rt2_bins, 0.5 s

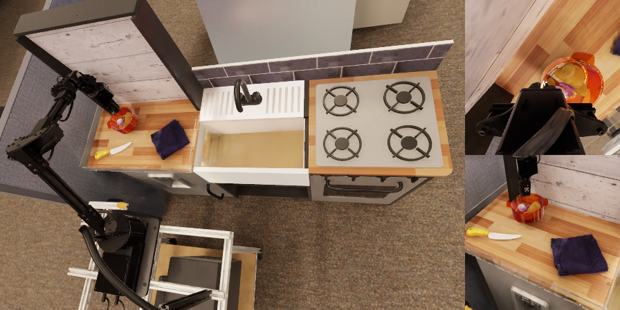R 379 123 65, -5 -6 -100, -76 -64 7, 6. Camera -1 -501 700, 31 30 -90, 10 -96 -28

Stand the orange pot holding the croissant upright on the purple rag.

0 127 126 127 128 128 128 255
